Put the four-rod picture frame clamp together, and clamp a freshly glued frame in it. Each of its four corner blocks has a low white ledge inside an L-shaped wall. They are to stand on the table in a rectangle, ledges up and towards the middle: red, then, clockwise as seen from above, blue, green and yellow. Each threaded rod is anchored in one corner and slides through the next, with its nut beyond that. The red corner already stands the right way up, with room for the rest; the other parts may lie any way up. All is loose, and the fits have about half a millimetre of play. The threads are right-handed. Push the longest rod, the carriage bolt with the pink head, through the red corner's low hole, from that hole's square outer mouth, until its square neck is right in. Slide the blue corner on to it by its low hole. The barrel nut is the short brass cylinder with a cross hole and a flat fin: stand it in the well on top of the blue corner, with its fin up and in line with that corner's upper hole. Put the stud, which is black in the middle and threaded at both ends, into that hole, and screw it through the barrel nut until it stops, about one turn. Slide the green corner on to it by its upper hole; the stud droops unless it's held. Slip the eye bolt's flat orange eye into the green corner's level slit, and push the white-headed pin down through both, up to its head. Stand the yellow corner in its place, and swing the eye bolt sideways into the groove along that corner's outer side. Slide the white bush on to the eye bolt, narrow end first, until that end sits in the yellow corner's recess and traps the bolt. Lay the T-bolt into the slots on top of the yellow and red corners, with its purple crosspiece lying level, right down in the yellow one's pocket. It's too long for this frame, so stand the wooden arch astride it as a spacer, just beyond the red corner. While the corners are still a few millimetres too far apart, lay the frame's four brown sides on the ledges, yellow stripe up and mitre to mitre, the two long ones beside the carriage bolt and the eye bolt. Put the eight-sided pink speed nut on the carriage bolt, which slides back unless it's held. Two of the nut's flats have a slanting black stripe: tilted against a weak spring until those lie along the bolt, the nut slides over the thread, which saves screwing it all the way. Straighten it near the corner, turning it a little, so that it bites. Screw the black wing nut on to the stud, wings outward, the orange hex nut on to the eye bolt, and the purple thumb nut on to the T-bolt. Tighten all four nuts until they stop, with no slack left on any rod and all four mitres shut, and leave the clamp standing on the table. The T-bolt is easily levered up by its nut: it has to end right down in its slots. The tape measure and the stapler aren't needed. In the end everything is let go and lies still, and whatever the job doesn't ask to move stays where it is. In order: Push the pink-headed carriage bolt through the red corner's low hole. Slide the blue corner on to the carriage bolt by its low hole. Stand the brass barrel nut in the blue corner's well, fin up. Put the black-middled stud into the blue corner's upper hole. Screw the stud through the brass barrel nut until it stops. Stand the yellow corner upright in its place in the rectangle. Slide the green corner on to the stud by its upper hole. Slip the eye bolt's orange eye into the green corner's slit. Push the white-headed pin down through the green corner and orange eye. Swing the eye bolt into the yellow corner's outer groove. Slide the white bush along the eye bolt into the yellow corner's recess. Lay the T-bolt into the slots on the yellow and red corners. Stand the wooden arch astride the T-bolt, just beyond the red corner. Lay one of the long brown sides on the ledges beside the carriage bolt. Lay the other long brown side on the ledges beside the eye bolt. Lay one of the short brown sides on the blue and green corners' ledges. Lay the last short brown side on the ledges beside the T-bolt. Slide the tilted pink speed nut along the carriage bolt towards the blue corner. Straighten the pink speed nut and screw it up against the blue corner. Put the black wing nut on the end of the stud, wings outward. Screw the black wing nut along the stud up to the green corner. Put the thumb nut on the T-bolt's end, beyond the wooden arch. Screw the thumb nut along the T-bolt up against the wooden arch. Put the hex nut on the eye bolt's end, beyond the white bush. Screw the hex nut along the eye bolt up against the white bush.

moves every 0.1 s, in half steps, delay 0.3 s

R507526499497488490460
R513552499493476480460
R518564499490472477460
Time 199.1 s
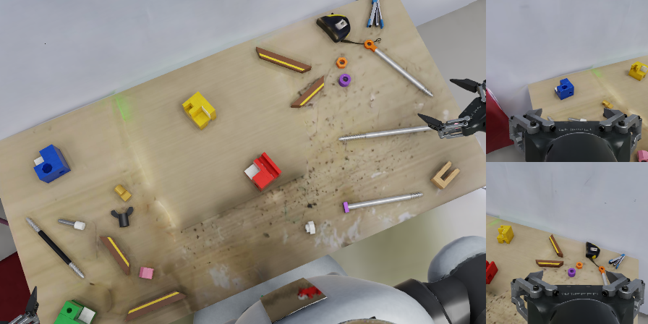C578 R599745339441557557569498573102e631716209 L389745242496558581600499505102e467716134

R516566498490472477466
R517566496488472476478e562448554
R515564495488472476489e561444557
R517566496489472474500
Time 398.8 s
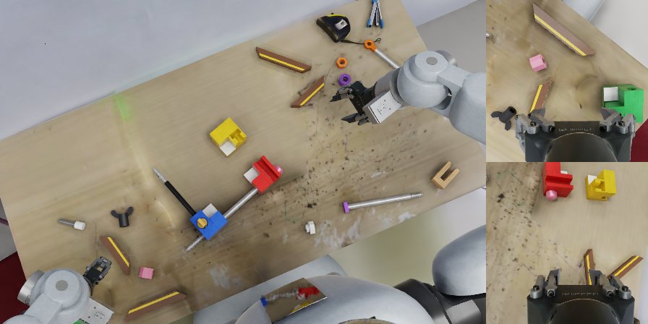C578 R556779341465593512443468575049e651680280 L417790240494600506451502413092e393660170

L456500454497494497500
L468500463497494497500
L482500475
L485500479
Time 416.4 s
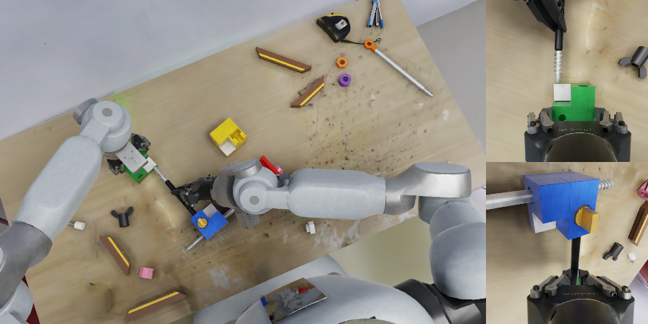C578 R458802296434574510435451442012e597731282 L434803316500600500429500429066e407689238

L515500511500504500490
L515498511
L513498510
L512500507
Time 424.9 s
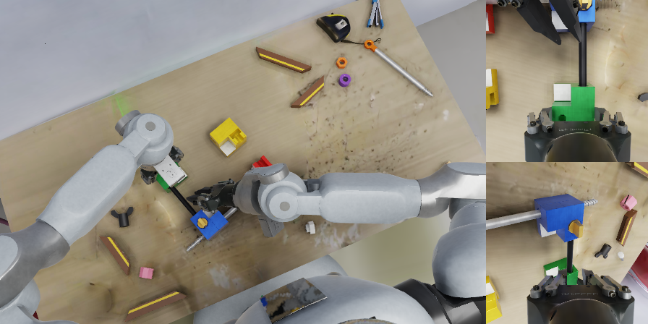C578 R472787290434575511435451442025e612726281 L454803310499600500425499434066e409690241

R554482516501500498513 Le497488503
R566480523502500496509 Le496488505
R539486511
R533496520502498496500 L507502494
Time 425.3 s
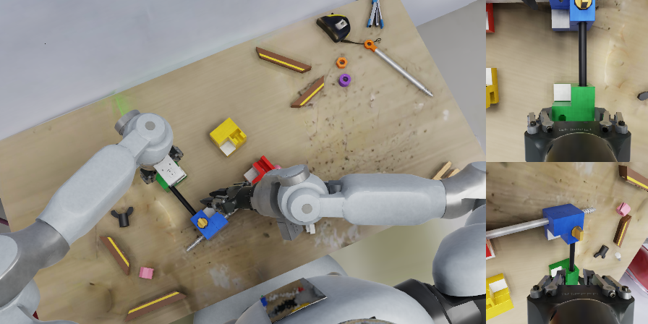C578 R481782289435575511435452442032e620721280 L453802310499600500425499433066e409690241

R545504533502496494500 L512502492
R554506552503498493500 L513502488
R539504537 L509502489
R538504539502500496500 L507504488
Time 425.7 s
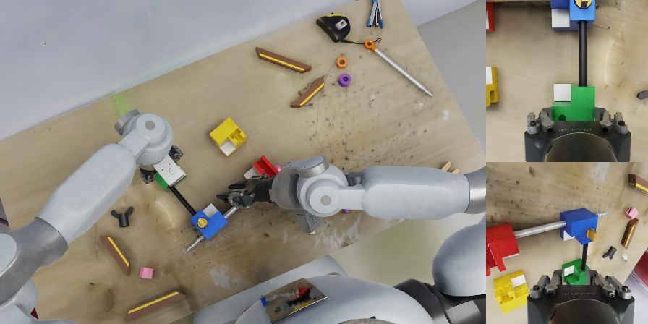C578 R491781293437577510434454441037e628714281 L453802311499600501425499433066e409689241

R548506541502498494500 L508504486
R556508553506500492500 L511504485
R536504534 L506502490
R534504533502500496500 L506502490
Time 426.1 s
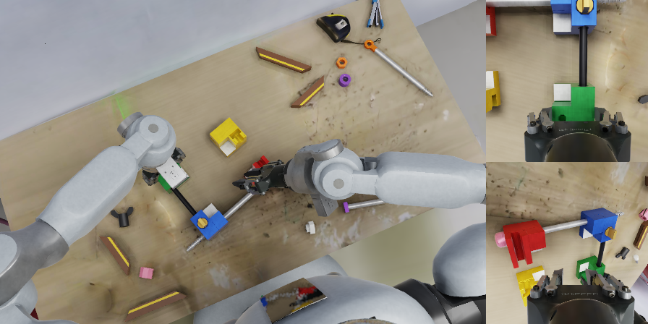C578 R501782301440579510433457439037e634707283 L455802309499600501425500433066e409689241

R546506541500498494500 L507504488
R558506554503498493500 L511504485
R537502537 L507504488
R537504537502500494500 L505502489
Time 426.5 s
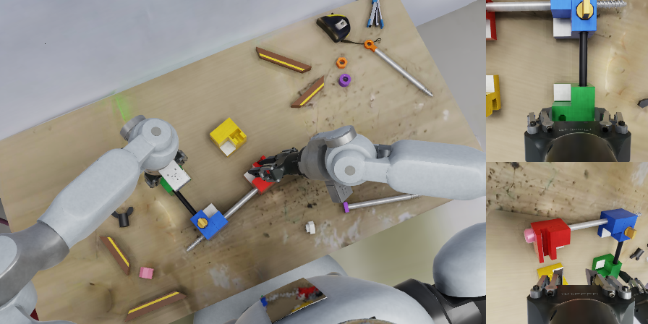C578 R510784308443582511432461438037e639701284 L456802308499600501425500433066e408689241

R546506541501498492500 L505504487
R556506553503500493500e516456513 L508504486498502499490
R537502537e510466513 L507504488e498492504
R538504535502500494500 L503502493e498490504
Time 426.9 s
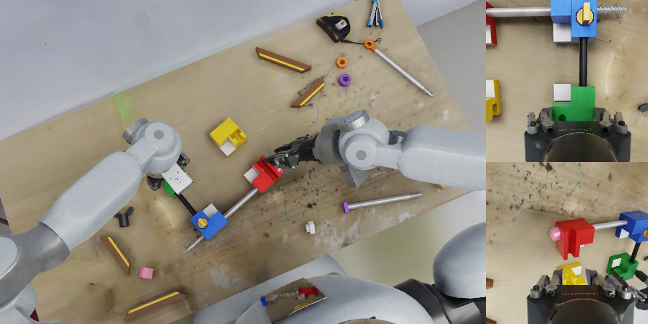C578 R517785314446583511431464437037e642696284 L457802306499600501425500433066e408690240

R544506540502498494500
R559508552503498493500
R539504536502500494500
R537502537502500494500
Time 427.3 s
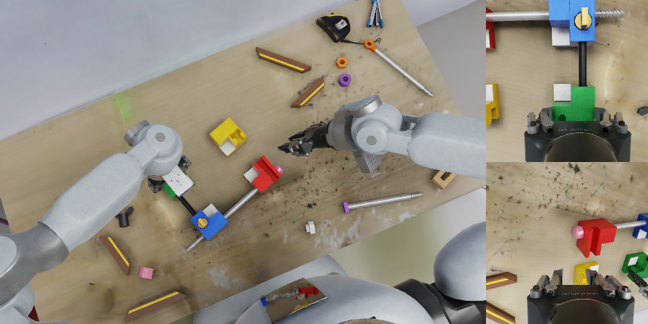C578 R528786323450586512430468436037e644689286 L458803305499600500425499434066e408689240

R544504540502498494500
R558506554504500491500e507470509
R538502535502500494500e503476510
R538502535502500494500
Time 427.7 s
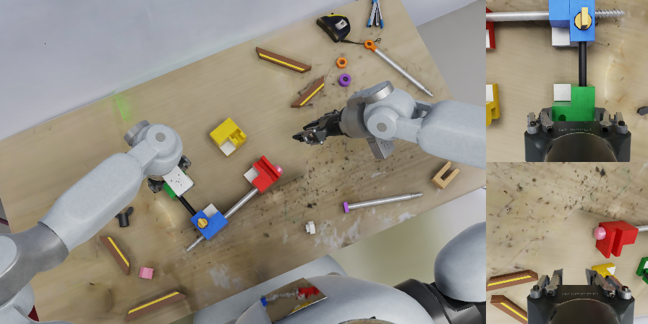C578 R537788331454588512430472434037e646685286 L458803305499600500425499434066e408689240

R547506539502498494500
R558506550503500493500
R538504533
R536502534502500496500
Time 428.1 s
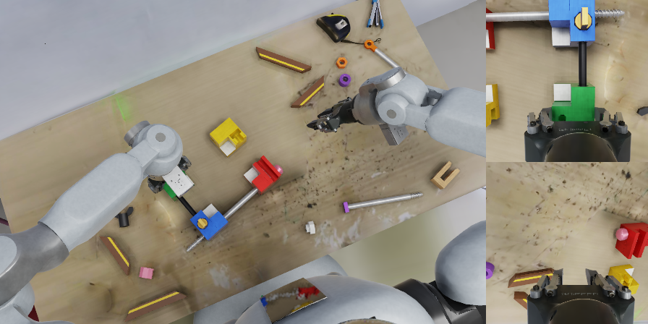C578 R546789338457590513429476433037e647681287 L458803305499600500425499434066e408689240

R546504541500498494500
R560506553502500490500
R536504534e498484510
R536504532502500496500e498482510
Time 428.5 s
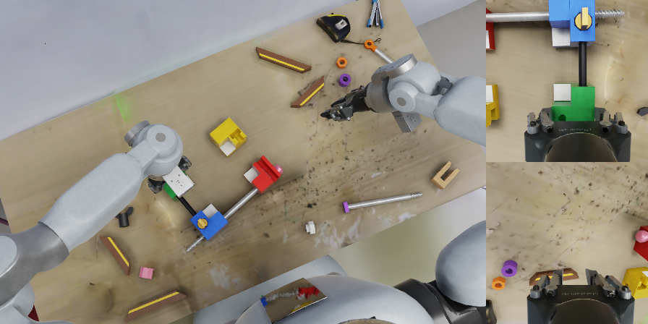C578 R555790346461591514429480432037e648678287 L458803305499600500425499434066e408689241

R547504539502498494500
R560504553503500493500 Le498490506
R536504532 Le498490506
R536504534502500494500
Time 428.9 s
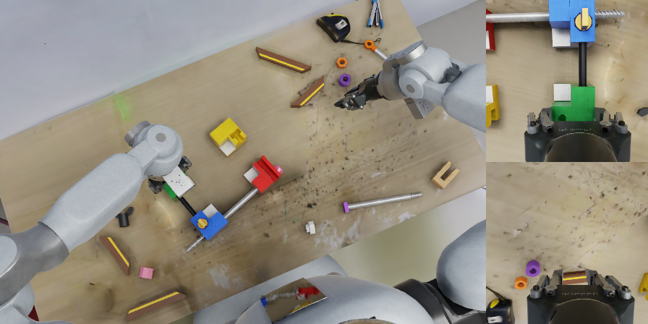C578 R564792353465593515429484431037e647676289 L458803305499600500425499434066e408688241

R545506538502498494500
R556506549503500493500
R536504534
R530502532502500496500
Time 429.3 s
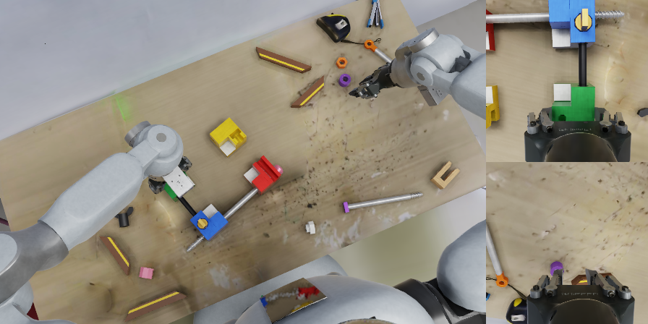C578 R574793361469594516429488431037e647676289 L459803304499600500425499434066e408688241

R543506537500498494500e491492518
R556506549503498493500e488492519
R536502534
R533502531502500496500
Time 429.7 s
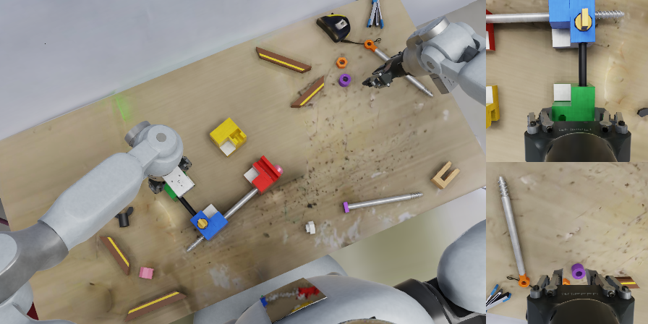C578 R581794367472595517429492430037e646676290 L459803304499600500425499434066e408687241

R536504534500498496500
R538504539502500496500
R532502533502500496500
R520502521
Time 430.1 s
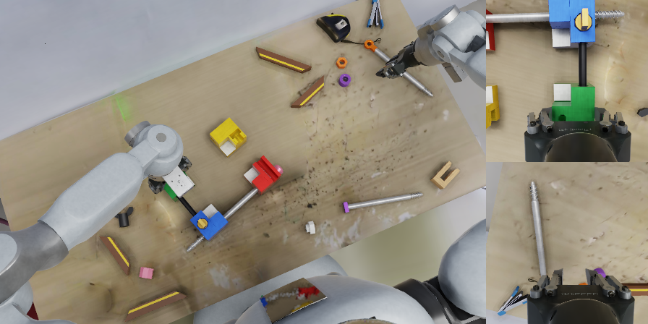C578 R591795374476596517430496429037e645675293 L459803304499600500425499434066e408687241

R512500518503500499500
R511502515501500498500
R512502513e492492514
R507502514501500498500e492490514
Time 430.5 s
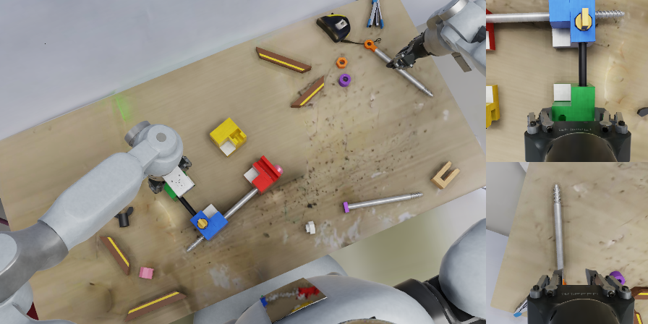C578 R598796380479596518430499428037e643676295 L459803305499600500425499434066e408687241

R508500512
R503500510
R503500508
R503500508501498498500
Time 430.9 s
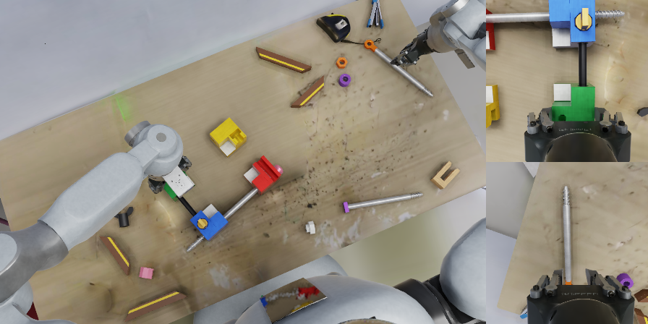C578 R601797383481596518430500429037e641675297 L459803305499600500425499434066e408687241

R503500510
R498500506
R498498504
R495498502
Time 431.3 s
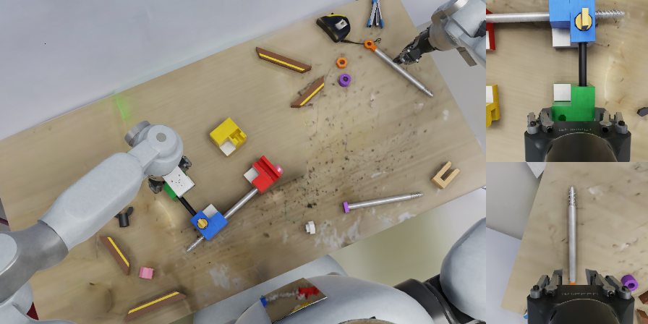C578 R603797384482597519431501428037e641675298 L459803305499600500425499434066e408687241

R495498502
R495498502
R495498502
R496498500
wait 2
L502500501
L504500502
L506500502
L509500504
L508500501
L506500500
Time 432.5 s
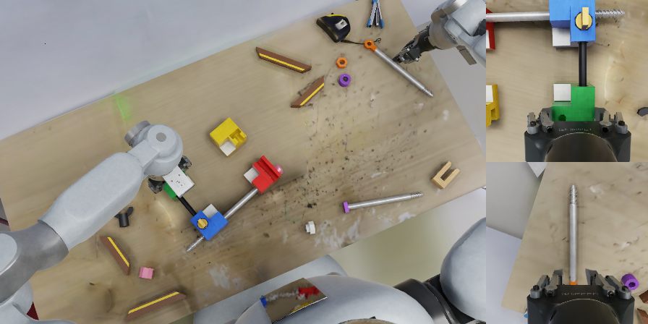C578 R603797385482597519431501428037e641675298 L458803305499600500425499434066e408687241

L504500500
L504500500
L504500500
L504500500
L504500500
L504500500
L504500500
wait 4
R500524504
R501542509500498500500
R504542502
R504532502
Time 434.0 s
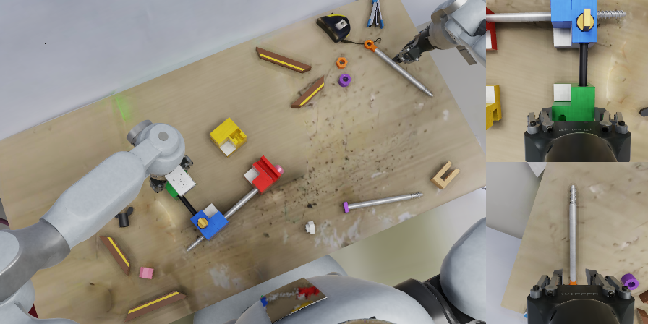C578 R603797385482596519431501428037e640676298 L459803305499600500425499434066e409688242

R499530502
R496528500
R499524502
R499520502
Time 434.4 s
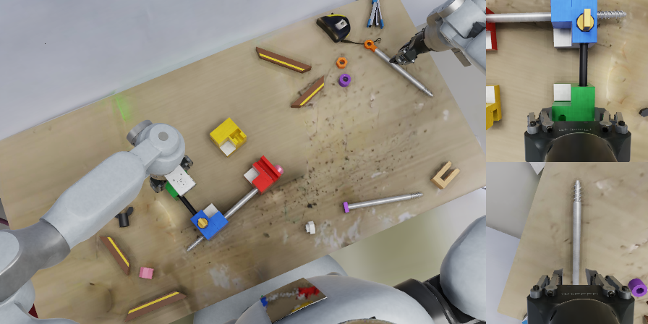C578 R602804387481596519431501427037e637679301 L459803305499600500425499434066e409688242

R501514498
R499512497
R498512499
R494514498
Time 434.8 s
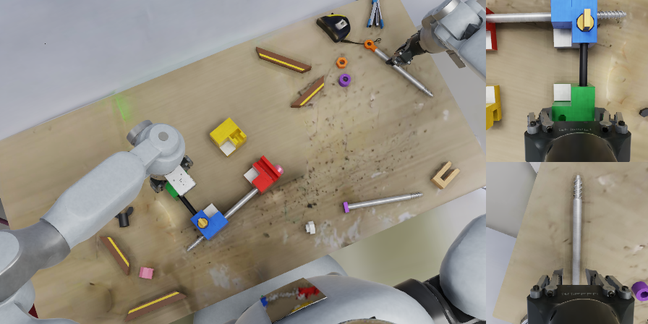C578 R601807387482596519431501427037e635682302 L459803305499600500425499434066e409688242

R496514498e492496510
R496514498e492496510
R501506503501498498462
R501502503503498499462
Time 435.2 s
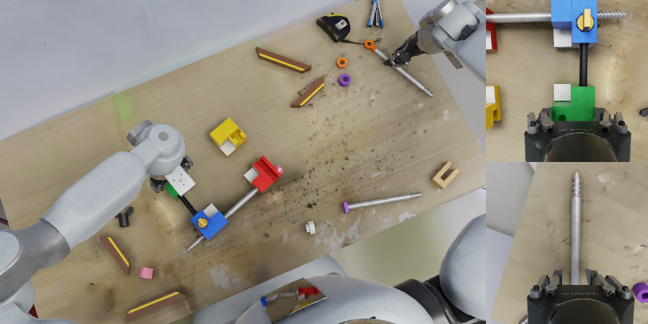C578 R600809387481596519431501427037e634682303 L459803305499600500425499434066e409688242

R501502503501500498474
R501502498500500500488
R500502500500500500488
R501502498500500500488
